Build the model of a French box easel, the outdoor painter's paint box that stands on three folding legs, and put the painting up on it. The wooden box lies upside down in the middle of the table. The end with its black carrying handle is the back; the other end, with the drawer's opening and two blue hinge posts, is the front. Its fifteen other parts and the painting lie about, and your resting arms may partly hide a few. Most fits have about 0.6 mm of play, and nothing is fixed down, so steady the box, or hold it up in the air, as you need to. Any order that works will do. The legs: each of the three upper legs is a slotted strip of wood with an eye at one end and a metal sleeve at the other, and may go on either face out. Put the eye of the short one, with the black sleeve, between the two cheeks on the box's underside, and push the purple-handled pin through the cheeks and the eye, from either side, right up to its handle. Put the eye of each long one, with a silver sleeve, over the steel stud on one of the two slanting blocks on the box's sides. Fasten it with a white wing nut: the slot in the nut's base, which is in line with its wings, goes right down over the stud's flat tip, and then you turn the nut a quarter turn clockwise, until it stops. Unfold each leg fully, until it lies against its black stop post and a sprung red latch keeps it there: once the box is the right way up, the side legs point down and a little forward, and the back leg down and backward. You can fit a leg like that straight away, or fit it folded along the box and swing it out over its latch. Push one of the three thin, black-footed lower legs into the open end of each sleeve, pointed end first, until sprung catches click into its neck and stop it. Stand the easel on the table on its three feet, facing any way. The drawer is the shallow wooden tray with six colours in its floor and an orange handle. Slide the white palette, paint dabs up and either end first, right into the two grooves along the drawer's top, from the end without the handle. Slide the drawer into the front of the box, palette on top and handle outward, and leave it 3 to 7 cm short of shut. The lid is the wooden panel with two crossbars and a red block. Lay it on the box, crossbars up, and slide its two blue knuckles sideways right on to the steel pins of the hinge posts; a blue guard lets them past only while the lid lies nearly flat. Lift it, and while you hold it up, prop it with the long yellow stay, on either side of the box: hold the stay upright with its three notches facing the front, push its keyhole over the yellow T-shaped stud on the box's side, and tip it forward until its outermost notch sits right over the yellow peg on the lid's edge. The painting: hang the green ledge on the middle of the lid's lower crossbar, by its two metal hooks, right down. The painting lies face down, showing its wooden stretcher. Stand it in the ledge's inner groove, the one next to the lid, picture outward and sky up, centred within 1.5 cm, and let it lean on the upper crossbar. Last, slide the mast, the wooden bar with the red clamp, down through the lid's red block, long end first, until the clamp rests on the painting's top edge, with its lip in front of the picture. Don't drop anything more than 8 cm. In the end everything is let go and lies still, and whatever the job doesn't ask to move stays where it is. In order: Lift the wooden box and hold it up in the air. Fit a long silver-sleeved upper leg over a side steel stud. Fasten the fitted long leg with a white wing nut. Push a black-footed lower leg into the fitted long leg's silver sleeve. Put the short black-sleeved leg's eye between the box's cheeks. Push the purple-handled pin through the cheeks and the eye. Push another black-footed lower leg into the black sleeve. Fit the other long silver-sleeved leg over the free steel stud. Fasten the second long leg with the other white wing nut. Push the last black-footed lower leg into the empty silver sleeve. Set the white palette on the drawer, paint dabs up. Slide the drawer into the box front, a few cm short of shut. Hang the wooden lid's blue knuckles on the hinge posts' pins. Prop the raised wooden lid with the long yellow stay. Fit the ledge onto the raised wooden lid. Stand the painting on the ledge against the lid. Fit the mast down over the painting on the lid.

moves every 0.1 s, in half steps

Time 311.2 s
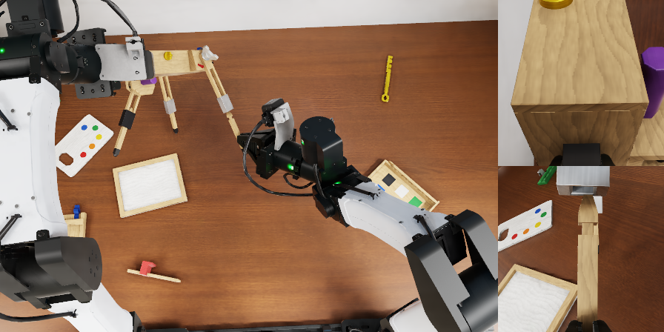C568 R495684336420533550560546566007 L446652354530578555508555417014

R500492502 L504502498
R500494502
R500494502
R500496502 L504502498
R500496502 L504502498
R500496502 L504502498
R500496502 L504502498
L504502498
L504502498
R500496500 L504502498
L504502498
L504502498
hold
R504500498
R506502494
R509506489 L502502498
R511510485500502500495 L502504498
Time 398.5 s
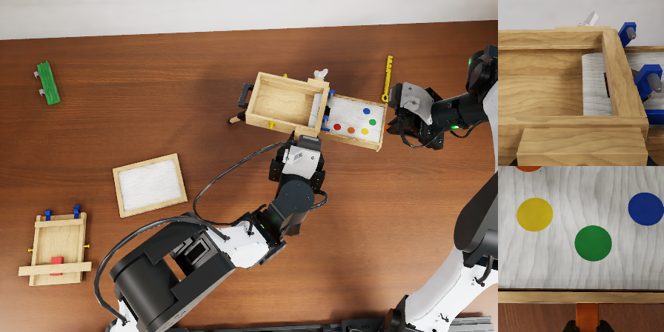C568 R570687341439577516525499597008 L528686336524513596597499476044

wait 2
R492500501
R488500503
R484500503
R484500503
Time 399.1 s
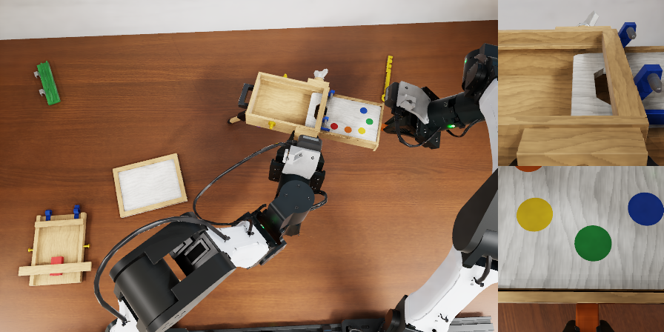C568 R568687342439577516525499597008 L528686336524513596597499476044

R486500503
R486500503
R486500503
R486500503
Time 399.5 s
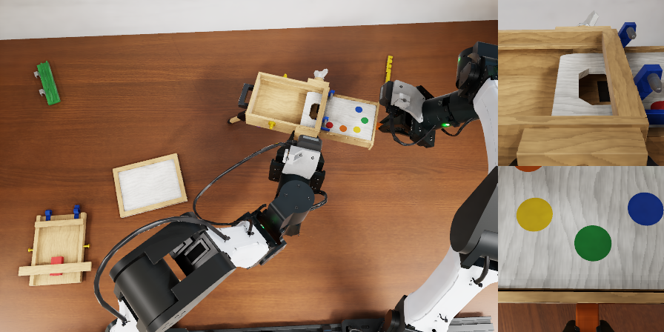C568 R566687342439577516525499597008 L528686336524513596597500476044

R490500503
R494500502
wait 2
R492500503
R488500505
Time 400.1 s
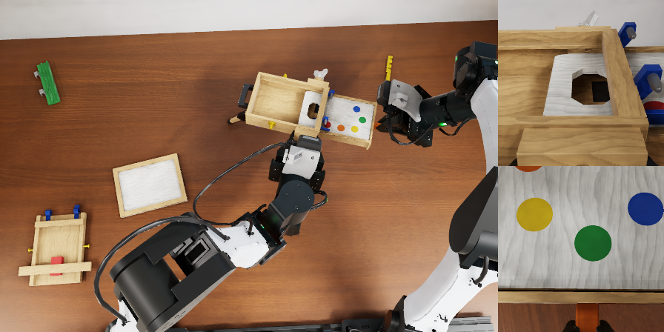C568 R565687342439577516525500597008 L528686336524513596597500476044

R484500505
R484500505
R484500505
R484500505
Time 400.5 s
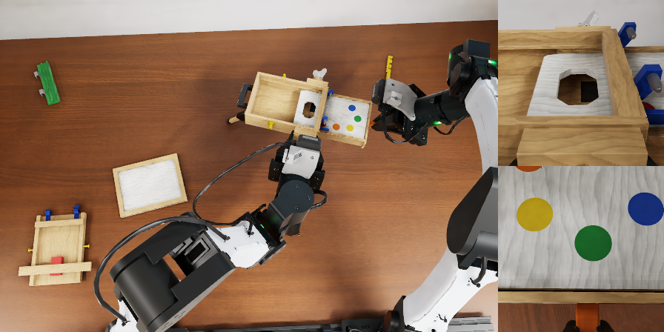C568 R562687343439577516525500597008 L528687336524513596597500476044

R484500505
R484500505
R488500503
R494500502
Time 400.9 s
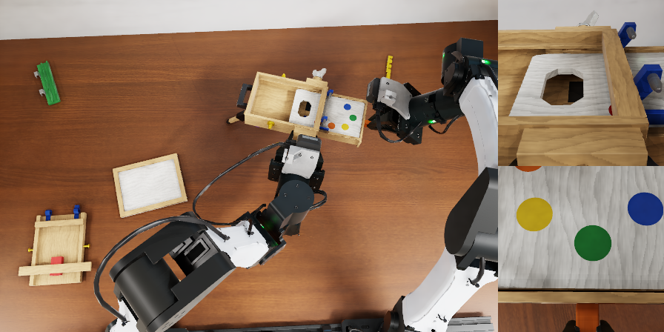C568 R560687344439577516525500597008 L528687336523513596597500476044

hold
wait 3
R494500502
R488500505
R484500505
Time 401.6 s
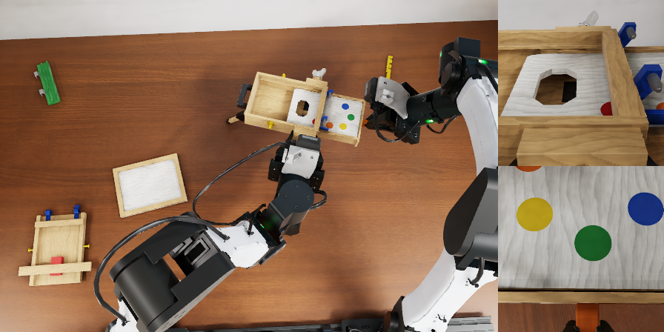C568 R559687344438577516525500597008 L528687336523513596597500476044

R482500505
R482500505
R482500505
R488500503
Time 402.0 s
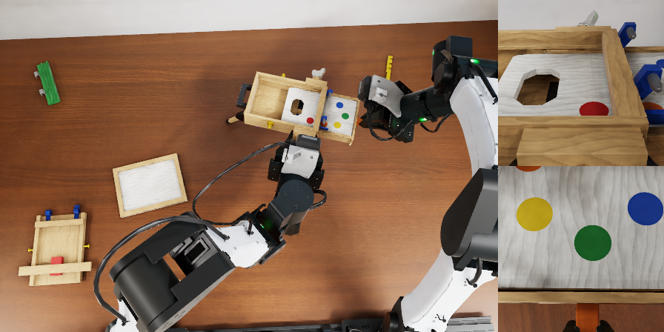C568 R556687345438577516525500597008 L528687336523513596597500477044

R488500503
R486500505
R490500503
R488500503502500500493
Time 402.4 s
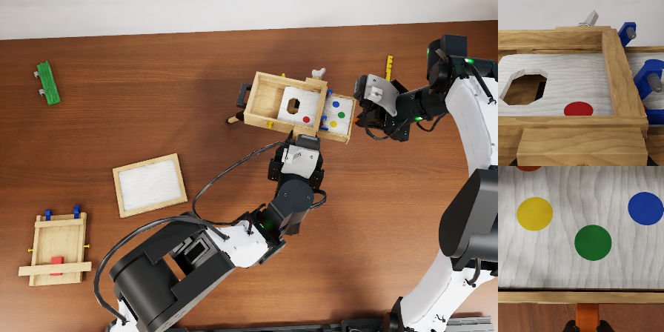C568 R555687345439577516525500597008 L528687336523513596597500477044

R484502505
R488500503
R494500502
hold
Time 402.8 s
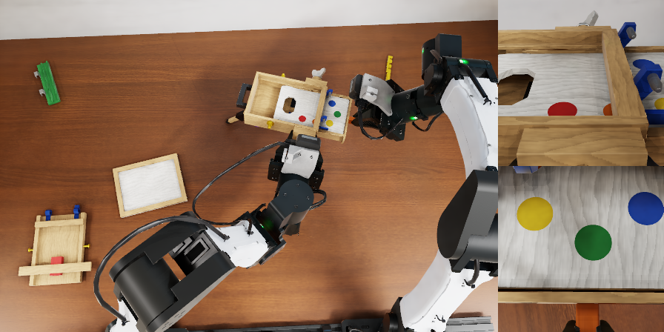C568 R553687346438577516525499597008 L528687336523513596597500477044

hold
hold
R502500500500500500519 L502500500500500500520
R502500500500500500519 L502500500500500500520
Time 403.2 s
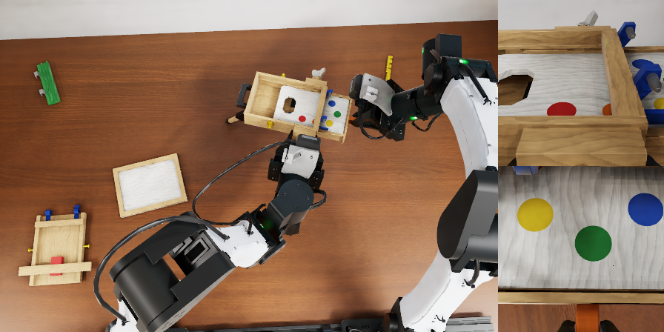C568 R553687346438577517525499597019 L528687336524513596597500476054

R502500500500500500514 L500498502500500500518
R502502500 L496498502
R504504500 L496498502
R504504500 L496496502
R518490497 L490494479
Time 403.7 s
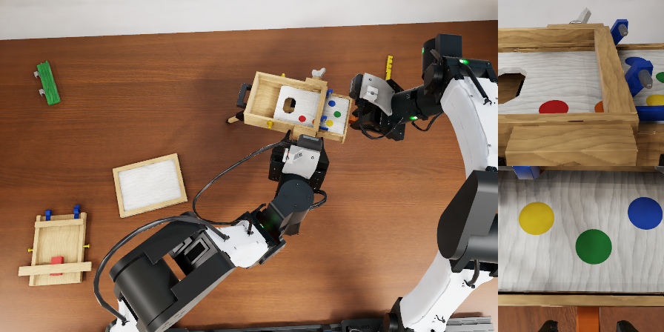C568 R552687346438576516525499597026 L529687336525513596597500475063

R530478494 L489492459
R536470497 L486492447
R535470507508500497500 L489484459
R531474508508500497500 L485480467504496496500
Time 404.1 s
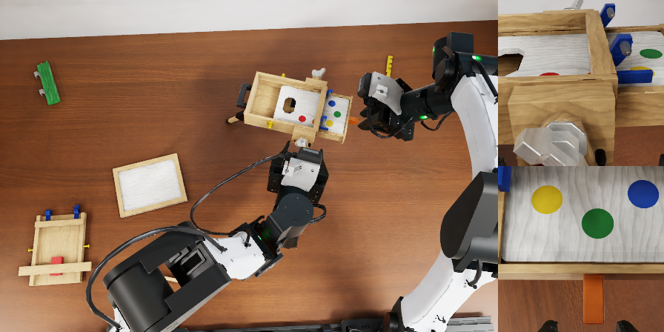C568 R556684344438577515525501597026 L528687330526514596596501474063

R524476504 L484484469504494496500
R526472504506500498500 L485484467504496496500
R525476506506500498500 L488486471502496496500
R522478504 L488486475502496496500
